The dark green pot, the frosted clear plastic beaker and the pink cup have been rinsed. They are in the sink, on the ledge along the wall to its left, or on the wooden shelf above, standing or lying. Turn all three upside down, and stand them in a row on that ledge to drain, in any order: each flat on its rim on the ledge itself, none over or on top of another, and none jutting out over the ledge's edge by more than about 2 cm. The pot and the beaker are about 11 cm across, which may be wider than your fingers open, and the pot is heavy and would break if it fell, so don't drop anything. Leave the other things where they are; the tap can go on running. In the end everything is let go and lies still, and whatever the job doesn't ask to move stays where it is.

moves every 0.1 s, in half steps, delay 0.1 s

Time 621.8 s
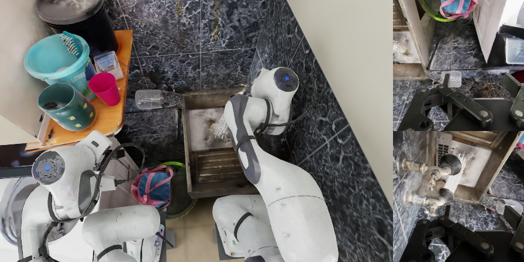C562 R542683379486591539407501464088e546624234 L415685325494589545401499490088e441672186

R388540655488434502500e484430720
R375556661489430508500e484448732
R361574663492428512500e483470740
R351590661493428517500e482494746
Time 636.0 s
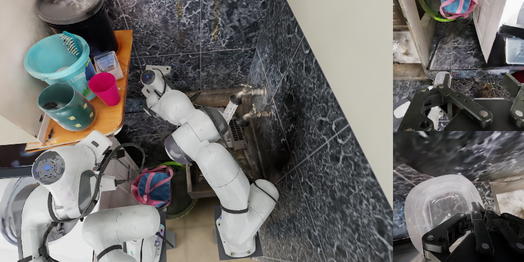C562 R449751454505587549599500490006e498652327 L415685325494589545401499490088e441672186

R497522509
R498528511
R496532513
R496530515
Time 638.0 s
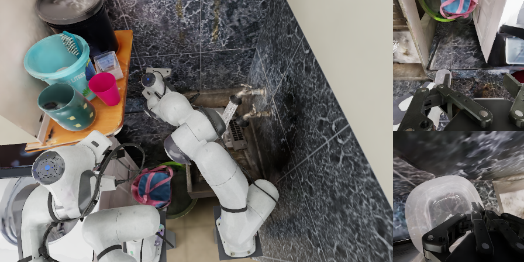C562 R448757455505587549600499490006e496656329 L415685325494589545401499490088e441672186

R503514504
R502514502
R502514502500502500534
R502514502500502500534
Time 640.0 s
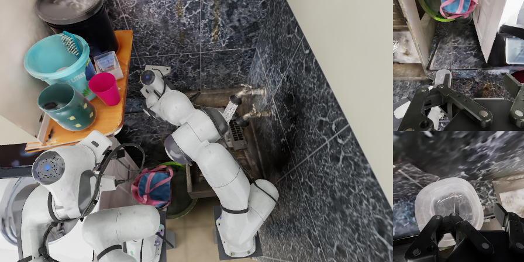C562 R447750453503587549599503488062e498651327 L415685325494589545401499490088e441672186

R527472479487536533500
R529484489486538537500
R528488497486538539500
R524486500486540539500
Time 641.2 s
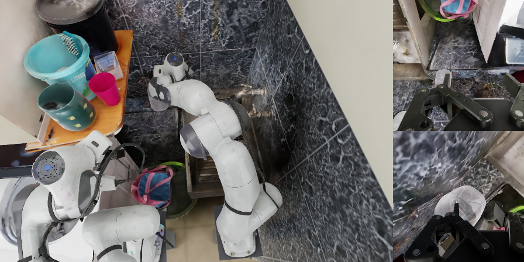C562 R457737451475590536561543434062e513639326 L415685325494589545401499490088e441672186

R523480504488542538500
R525480504488542538500
R525480506488542538500
R527480506489542540500
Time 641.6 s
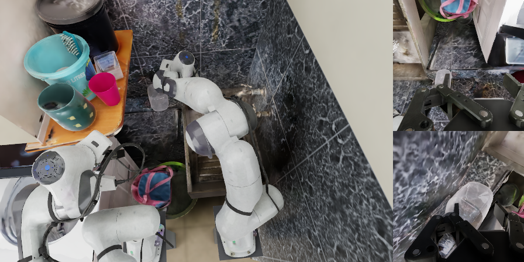C562 R459734452465587536538548421062e517637326 L415685325494589545401499490088e441672186

R527482506488542538500
R529484505488542538500
R525500504484538537500
R520514501480534538500
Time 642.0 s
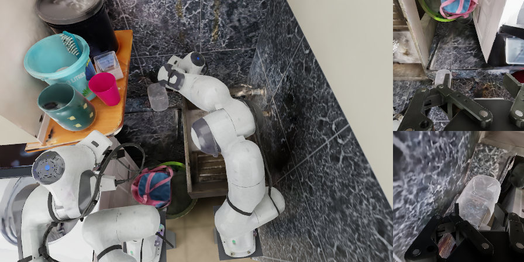C562 R461731452456582537516548414062e521636326 L415685325494589545401499490088e441672186

R514542500476526537500
R508564501472520537500
R500586502469510536500
R497598509471504531500
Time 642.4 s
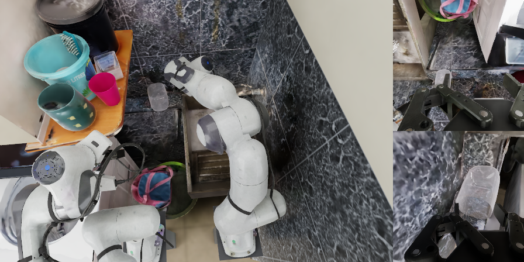C562 R462735450446577533496537407062e525636328 L415685325494589545401499490088e441672186

R493596517476500528500
R492570528485500521500
R491560532489500518500
R491550530490500516500
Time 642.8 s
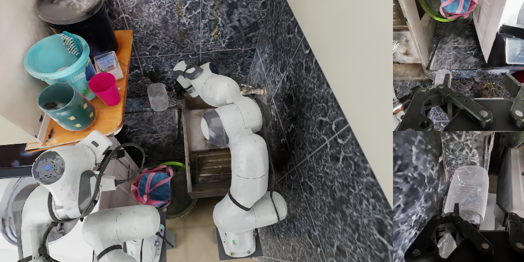C562 R462746447437574522493524403062e528641334 L415685325494589545401499490088e441672186

R490546528492500515500
R492546528492502513500
R496544527494502513500
R498540527496502511500
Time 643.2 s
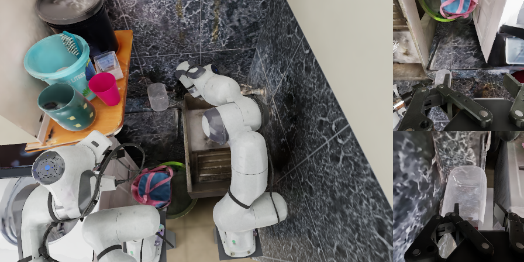C562 R460751447432571517493517402062e529646338 L415685325494589545401499490088e441672186

R498538527496502511500
R498536527496502511500
R498536527496502511500
R501532528498502511500
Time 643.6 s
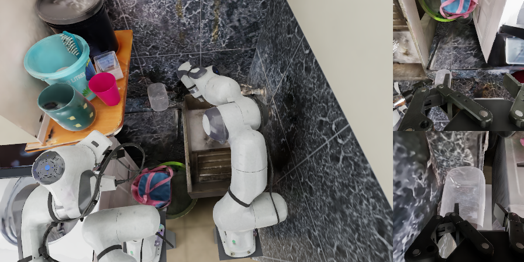C562 R459754447430570515493514401062e530648340 L415685325494589545401499490088e441672186

R503528528499502508500
R505524528501502506500
R504520526
R504518524
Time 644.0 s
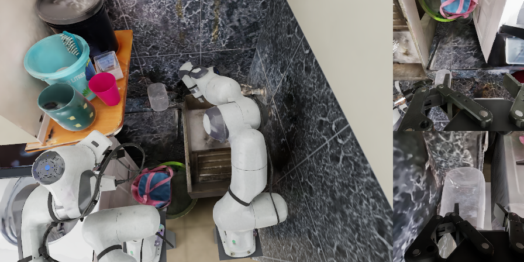C562 R459755447428569514493513401062e530650342 L415685325494589545401499490088e441672186

R504518524
R504518522
R503516518
R500510510
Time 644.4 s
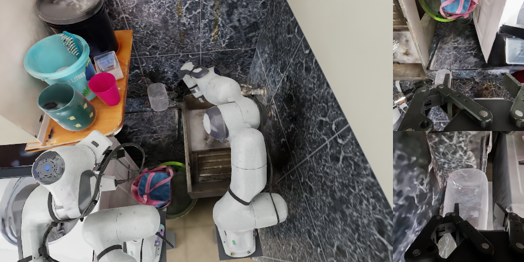C562 R459757449428568515492513401062e530652343 L415685325494589545401499490088e441672186

R499502504
R498496498
R499492496
R499494494
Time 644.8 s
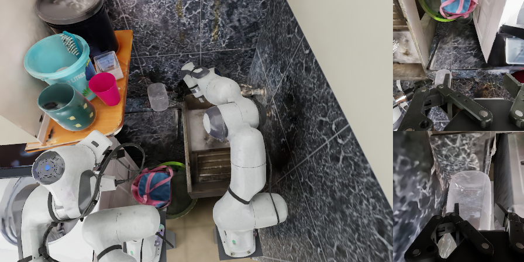C562 R459758451427567515492513401062e530654344 L415685325494589545401499490088e441672186

R501496494
R501496494
R503496493
R503496493
R503496493
R503496493
R503498493
R503498493
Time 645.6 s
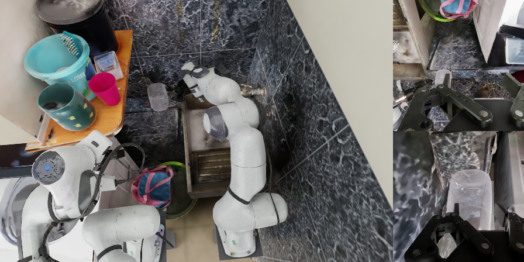C562 R459758451427567515492514401062e530653344 L415685325494589545401499490088e441672186

R503500493
R503502493
R503502495
hold
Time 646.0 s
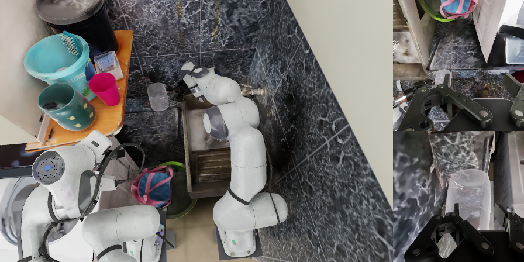C562 R459757450427567515492514401062e530653344 L415685325494589545401499490088e441672186

hold
R496510501497500507500e501512508
R482532499490498524500e509544527
R465554500483496545500e520586547
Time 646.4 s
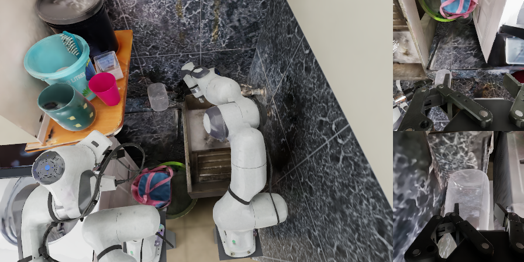C562 R459757449426566514492512401062e531654344 L415685325494589545401499490088e441672186

R459570511485496565500e531628564
R467572532490500573500e536654571
R477558546496502563500e533648561
R486540547499504541500e524614545
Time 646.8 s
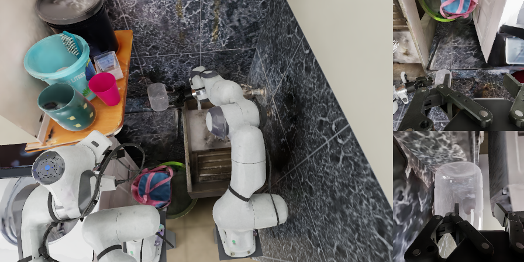C562 R454765446409540508491500400062e534663349 L415685325494589545401499490088e441672186

R487520541502502522500
R483502533504502512500
R482496527503500506500
R487500520
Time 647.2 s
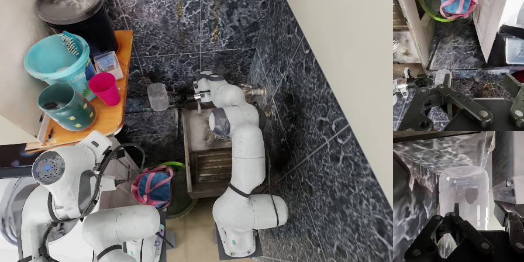C562 R454766449406533509490499400062e536672353 L415685325494589545401499490088e441672186

R493506517
R494512513
R496514511
R497512507
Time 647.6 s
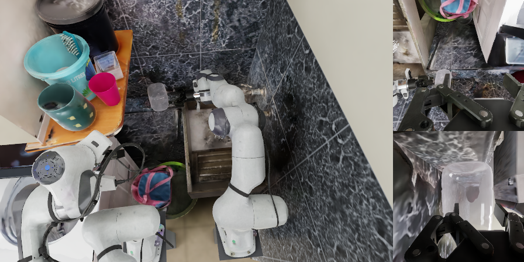C562 R453766451406532509490500400062e536673353 L415685325494589545401499490088e441672186

R501506504
hold
R502496498
R501494496
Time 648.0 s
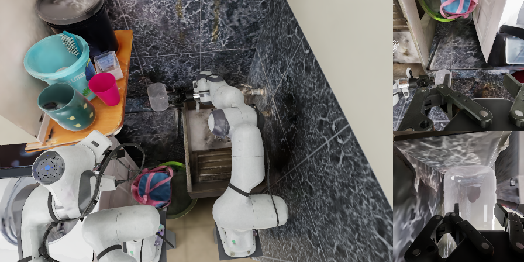C562 R452768452405531510490500401062e536676354 L415685325494589545401499490088e441672186

R501496494
R503498493
R503500493
R503498493
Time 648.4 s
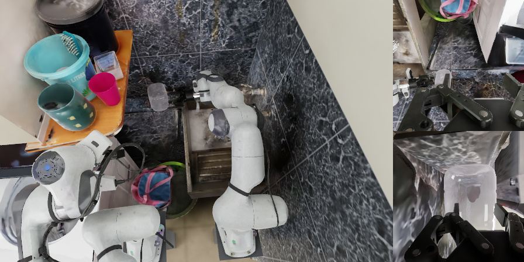C562 R452768452405531509490499401062e536676354 L415685325494589545401499490088e441672186

R503498495
R503496495
R503496495
R501496496
R501496496
R501498496
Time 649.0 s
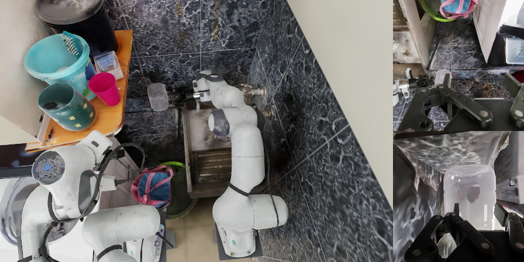C562 R452767452405531509490500400062e536675354 L415685325494589545401499490088e441672186

R501500496
R501500494
R501502496
hold
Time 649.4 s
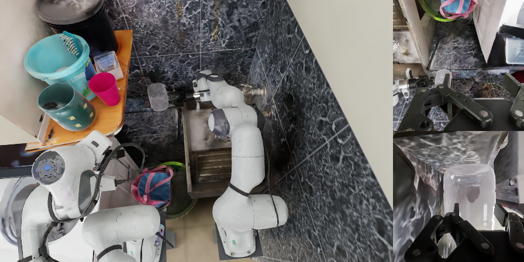C562 R452767452405531509490499400062e536675354 L415685325494589545401499490088e441672186

L512500500e502500500
L542500497498498498500e510502500
L586504496495496495500e518504501
L630514488491492493500e529510501
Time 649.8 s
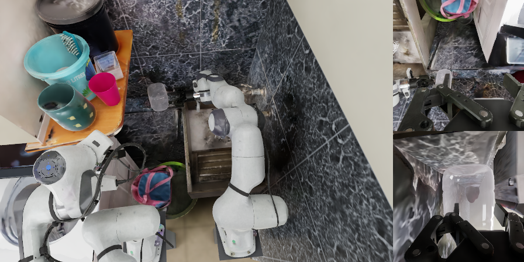C562 R453767451405531509490499400062e536675353 L419685325495589545401500490088e442672186

L659528479487490494500e535516500
L666542472485488494500e536524498
L657552468485488496500e532532497
L630552466487488496500e526536496
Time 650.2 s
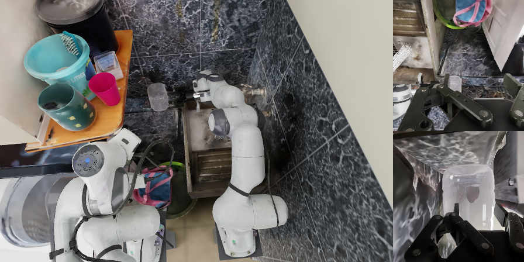C562 R453767451405531509491499400062e536675353 L440689324496592539401502486088e447673187

L592542470491490497500e515534493
L551522477495494497500e505530493
L525508482
L514500486
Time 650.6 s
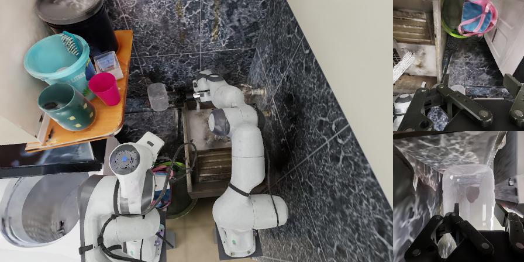C562 R453767451405531509491499400062e536675353 L453695321494594534402501482088e451675187

L512500486
L512498488
L512498488
L511498490
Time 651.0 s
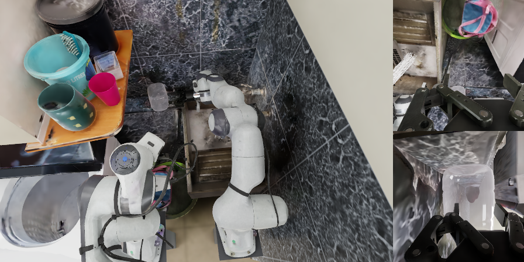C562 R453767451405531509491499400062e536675353 L453696321495594533402501481088e451675187

L507498493
L501498496
hold
hold
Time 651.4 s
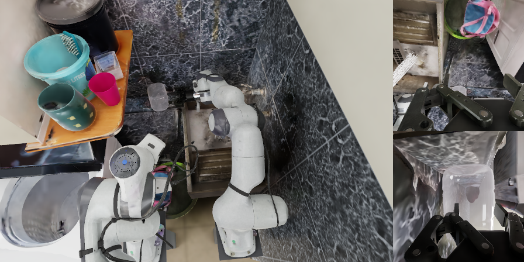C562 R453767451405531509491499400062e536675353 L455695320496594534402503481088e450677186

L498504502
L498504502
L498504502
L498504502
L498504502
L498504502
L498504502
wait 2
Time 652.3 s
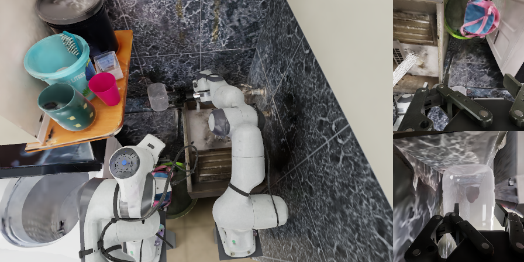C562 R453767451405531509491499400062e536675353 L454695319496594534402503481088e450677186

hold
L501500508e509494503
L507502519500494500500e528484510
L515510540500488500500e561470522
L520522570500478500500e600450542
L522538598498470502500e637430568
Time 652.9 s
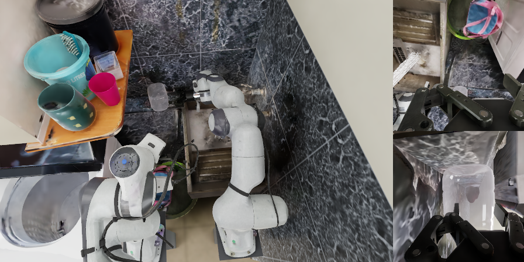C562 R453767451405531509491499400062e536675353 L457696322498594535403506478088e456675189

L520558622494464501500e662412597
L519578639491460497500e672398629
L517600651488456492500e669388660
L514624656486454486500e653384685
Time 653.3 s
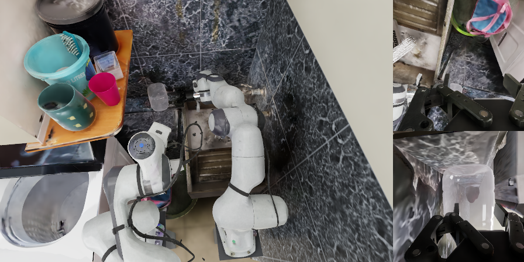C562 R453767451405531509491499400062e536675353 L459706337495594535408509462088e474669198

L513646650484454478500e628384706
L511664640485452470500e597388717
L515672623486452464500e565394718
L519672604487450460500e533400711
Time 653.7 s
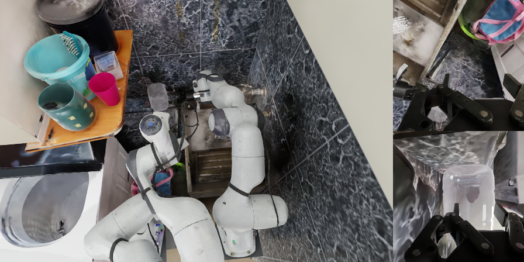C562 R453767451405531509491499400062e536675353 L458727358496596529422516439088e494657225

L526660585491452457500e507408698
L536640567492452455500e485416677
L541616552495456456500e469424651
L545592539498462462500e460434622
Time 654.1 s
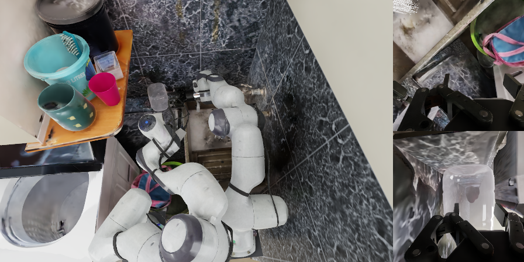C562 R453767451405531509491499400062e536675353 L458752370508596526445526420088e500648252

L544566531499470468500e459446594
L542540521498480476500e464458563
L535520514499490484500e474470537
L530506511500496490500
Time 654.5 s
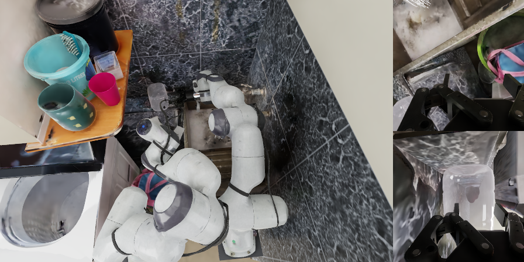C562 R453767451405531509491499400062e536675353 L461763374517595528464532412088e496642266

L526502508
L523502504
L521502505
L521502505
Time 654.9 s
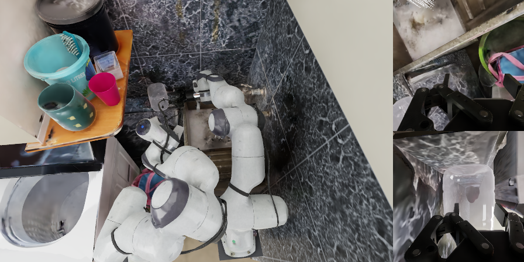C562 R453767451405531509491499400062e536675353 L462763375519594528466533412088e495640267

L519502505
L515500504
L506500501
hold
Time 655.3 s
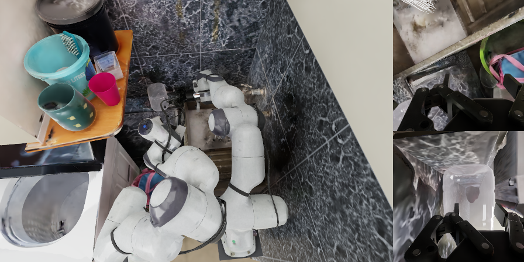C562 R453767451405531509491499400062e536675353 L464763375520594528465533412088e495640268

hold
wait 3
L494498501500498500500e504504499
L479496508503486493500e505506505
L458490515508470485500e506508513
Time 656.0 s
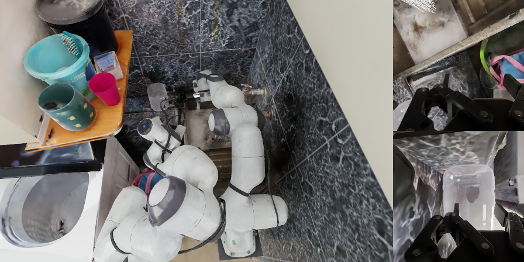C562 R453767451405531509491499400062e536675353 L464763375520594528467534412088e494639268

L431482526512452474500e510512523
L406472532516440465500e513518528
L389460537524432460500e516522534
L375448543529430457500e520528533
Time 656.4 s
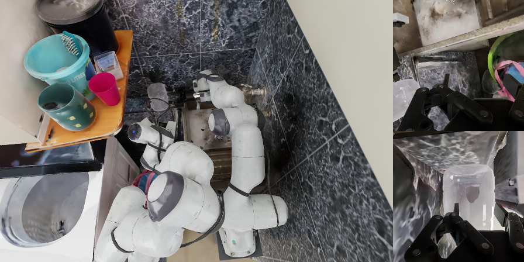C562 R453767451405531509491499400062e536675353 L453759381525586543499545411088e493639274

L368436545536430460500e526534532
L367430543538436463500e529540530
L376426535537444469500e532542523
L397432525533456476500e533542517
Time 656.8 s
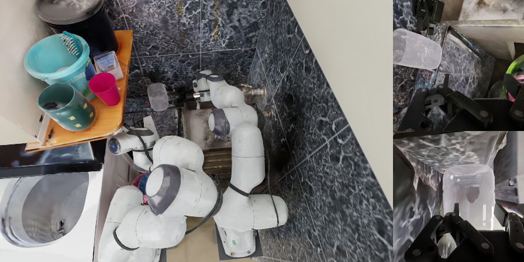C562 R453767451405531509491499400062e536675353 L434751389522571567541556428088e492639280

L427446514524472486500e532538507
L460464505515486493500e532536499
L484478499508494497500
L495484497
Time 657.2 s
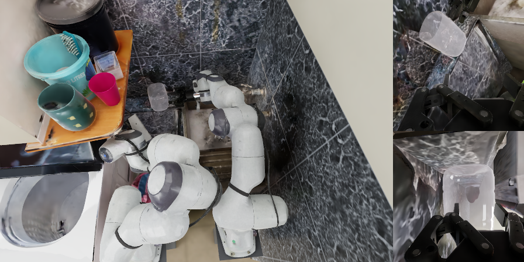C562 R453767451405531509491499400062e536675353 L425746391517563576553559439088e492640283

L499486496
L499488496
L499488496
L497490494
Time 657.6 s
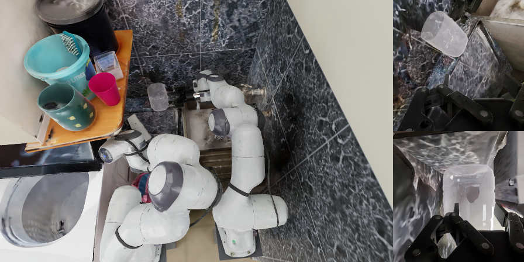C562 R453767451405531509491499400062e536675353 L425745392518562576554559440088e493641283

L497492494
L499494494
L501496496
L502500498
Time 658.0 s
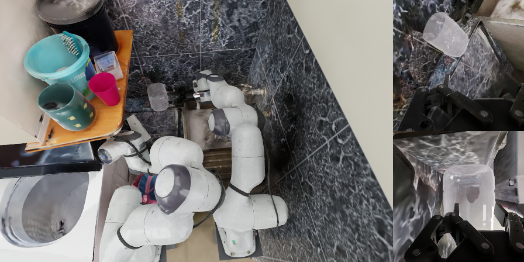C562 R453767452405531509490499400062e536675353 L424744391517562577553560440088e496644282

hold
hold
hold
hold
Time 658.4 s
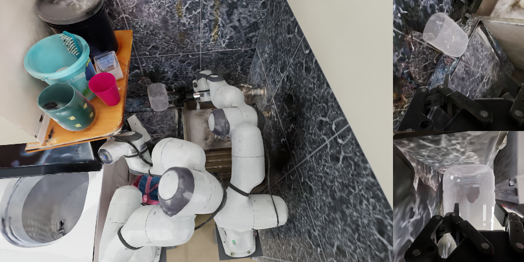C562 R453767452405531509491499400062e536675353 L425744391517562577553560440088e497645281

R500500500500500500526 L493512530500506498460
R500498500500500502526 L487520557500512498460
R500500500500500500526 L483528582500516500460
R500498500500500502512 L476534601500520502460
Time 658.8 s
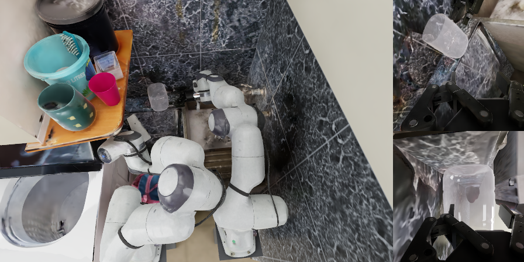C562 R453767452405531509491499400082e536675353 L424745393519561577552560439061e496646285

L478536609498520502460
L479536607496522503460
L481536605497522505472
L483536604497524505489
